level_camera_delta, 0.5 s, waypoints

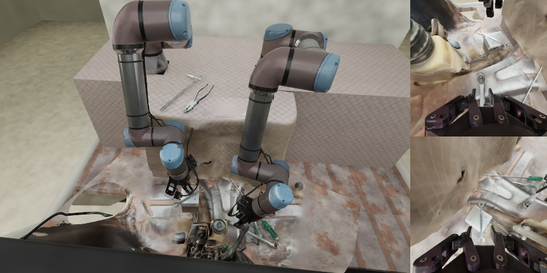R -85 910 595, 10 97 20, 56 11 -82, 49. L 142 980 473, -38 92 13, 33 0 94, 36. Camera 1113, 0 70 71, 100 0 0

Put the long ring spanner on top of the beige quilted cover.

R500500500500500500501 L503544502500499500500
